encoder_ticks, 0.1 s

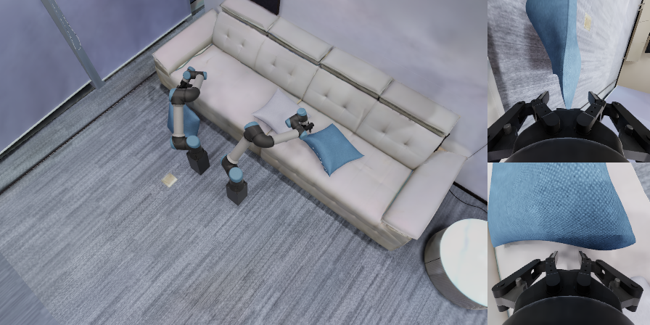R joints -201 -55 73 -121 -106 87, 739 -467 485, 10 -34 -94, -93 31 -21, 45. L joints -144 -45 67 -74 -60 114, 342 815 395, -72 9 -69, -69 -6 72, 85. Camera -813 -1030 2933, 35 30 -89, 64 -76 0
-242,1424,2877,672,841,3041,45,409,1531,2813,1207,1363,3348,85

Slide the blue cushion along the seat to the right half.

-258,1427,2879,660,847,3015,45,409,1531,2813,1207,1363,3348,85
